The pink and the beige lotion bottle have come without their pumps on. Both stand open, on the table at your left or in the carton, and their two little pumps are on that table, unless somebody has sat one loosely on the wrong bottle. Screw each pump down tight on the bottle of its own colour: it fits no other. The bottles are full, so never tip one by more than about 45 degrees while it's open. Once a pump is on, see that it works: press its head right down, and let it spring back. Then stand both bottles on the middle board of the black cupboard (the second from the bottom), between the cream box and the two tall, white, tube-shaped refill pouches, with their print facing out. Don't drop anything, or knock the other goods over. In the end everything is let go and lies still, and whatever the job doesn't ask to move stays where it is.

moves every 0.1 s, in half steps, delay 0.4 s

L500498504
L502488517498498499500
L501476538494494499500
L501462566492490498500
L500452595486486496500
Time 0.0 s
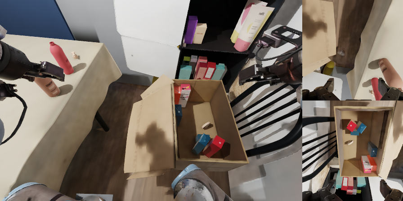C555 R577585326500589545400498504088 L418582330497588547400497499087

L496448625483482497500
L492448655480478495500
L485458684478474494500
L474474710475470492500
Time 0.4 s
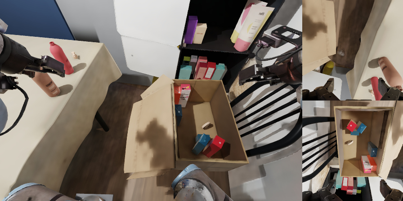C555 R577585326500589545400498504088 L418579335496589545400498497087

L462496730473468491500
L448524746470466492500
L455528691478474494500
L443552696476474493500
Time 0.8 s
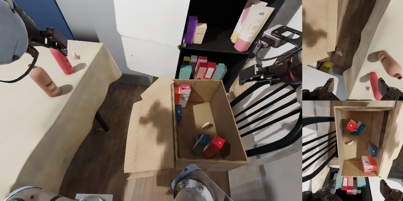C555 R577585326500589545400498504088 L418574351495592538401499489087

L428578697477472491500
L412608708476470490500
L425594663481476493500
L416614659479474492500
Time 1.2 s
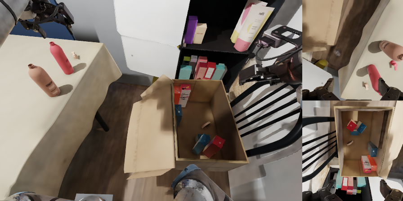C555 R577585326500589545400498504088 L413574378493596526403500476087

L407632650480474491500
L397652648478472490500
L389666637478472490500
L393666618480474491500
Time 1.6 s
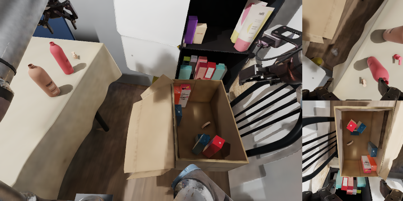C555 R577585326500589545400498504088 L403586403494599515406500465087

L402656596483476493500
L419634571485480494500
L439600548490486497500
L459566530493490496500
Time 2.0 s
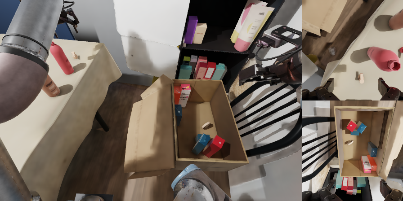C555 R577585326500589545400498504088 L391604421497600506411500454087

L476538516497494498500
L488520509
L494510503
L496506502
